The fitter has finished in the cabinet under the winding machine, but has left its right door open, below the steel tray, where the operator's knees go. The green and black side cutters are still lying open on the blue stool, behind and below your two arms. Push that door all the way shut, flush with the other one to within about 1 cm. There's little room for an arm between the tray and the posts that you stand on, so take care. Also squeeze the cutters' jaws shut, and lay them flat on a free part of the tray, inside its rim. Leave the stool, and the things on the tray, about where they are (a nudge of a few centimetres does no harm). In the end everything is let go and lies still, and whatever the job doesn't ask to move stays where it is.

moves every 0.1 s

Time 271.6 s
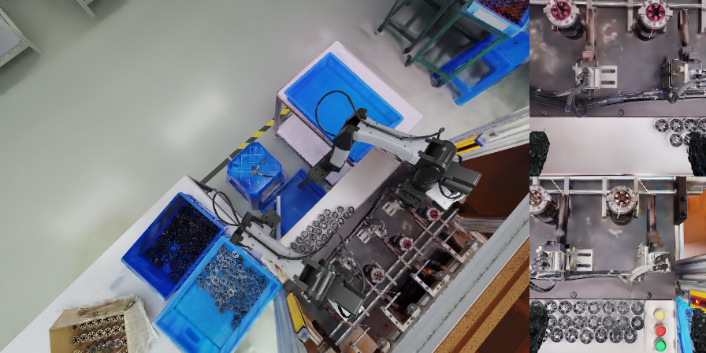C580 R554694192532587463426499433094 L632695266529589466427498432094

L488508498502503500500
L477515497505505499500
L466521496507508499500
L463518497506508496500
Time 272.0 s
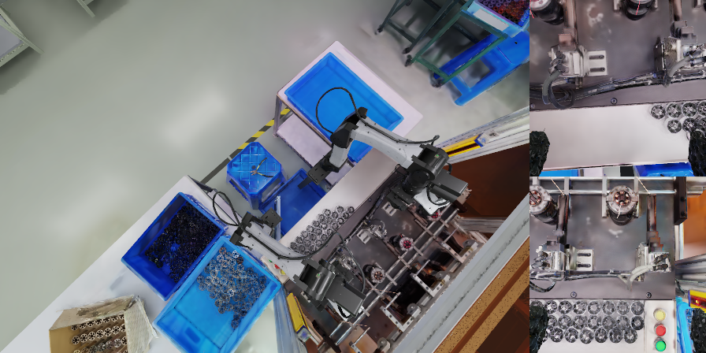C580 R554694192532587463426499433094 L624702265523593470421500439094

L468514499504506495500
L470516500504505495500
L471518500504505496500
L470521499504506496500
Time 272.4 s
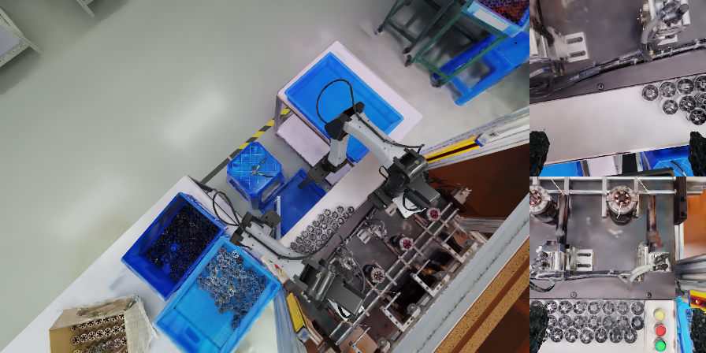C580 R554694192532587463426499433094 L612710264522594474415506448094

L480514500502503497500
L480514501501503497500
L478516501502504496500
L470522501503507497500
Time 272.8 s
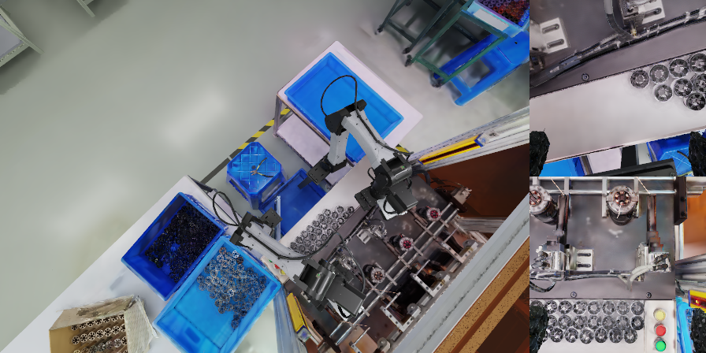C580 R554694192532587463426499433094 L603717264520595478410509457094

L479514501501504497500
L481515502501503497500
L479517502501504497500
L471524503502507498500
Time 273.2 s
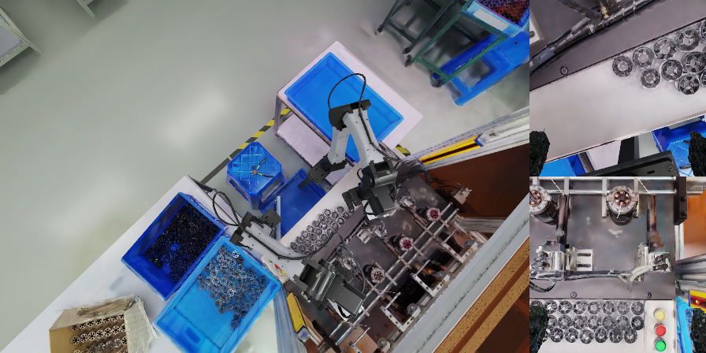C580 R554694192532587463426499433094 L594724265519596480406512467094

L480516502501504498500
L481516502500503498500
L478518502500504498500
L471525505501507498500
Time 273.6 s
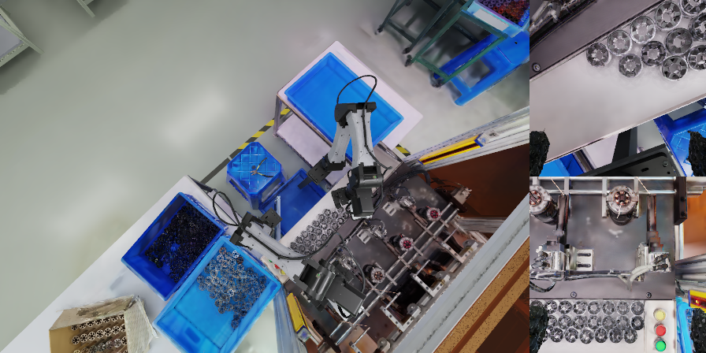C580 R554694192532587463426499433094 L586730266518597482404513475094

L480518504500504498500
L481517504500503498500
L479519504499504499500
L472525506501507499500
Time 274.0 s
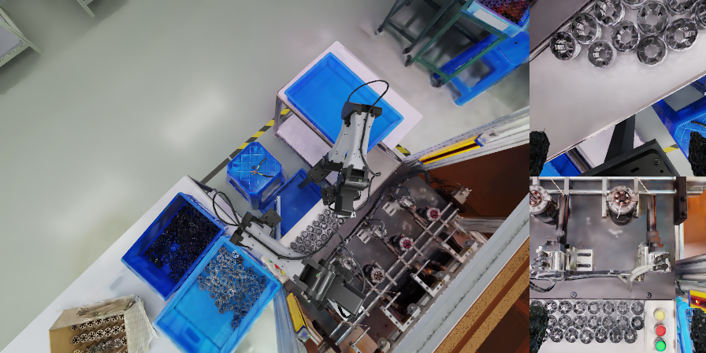C580 R554694192532587463426499433094 L576739268516597484402514488094

L481518505500504499500
L481517503499503499500
L479521504500504499500
L472528508502507498500
